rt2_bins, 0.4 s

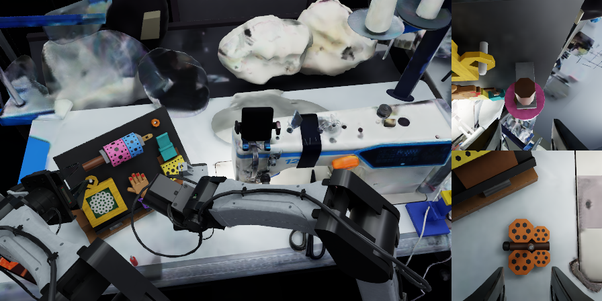R 286 125 64, 51 2 -86, 1 -100 -1, 35. L 322 352 196, 81 -39 -44, 55 27 79, 36. Camera -95 109 820, 58 -7 -81, -13 -99 0

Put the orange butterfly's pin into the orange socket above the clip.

0 128 128 127 128 127 129 167 128 128 128 128 128 128 161
